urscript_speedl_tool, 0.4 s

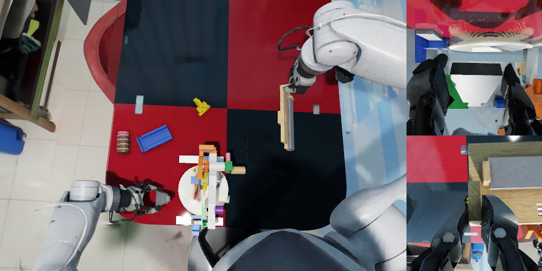R 253 694 302, 0 100 0, -4 0 -100, 13. L -162 932 -12, 76 65 -2, 0 3 100, 54. Camera 994, 0 97 22, 100 0 0

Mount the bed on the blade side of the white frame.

speedl(in_tool([-0.032, 0.010, 0.002, -0.08, -0.03, -0.02]), a=5) # right
rq_move(255) # right
speedl(in_tool([0.000, 0.000, 0.000, 0.00, 0.00, 0.00]), a=5) # left
rq_move(226) # left
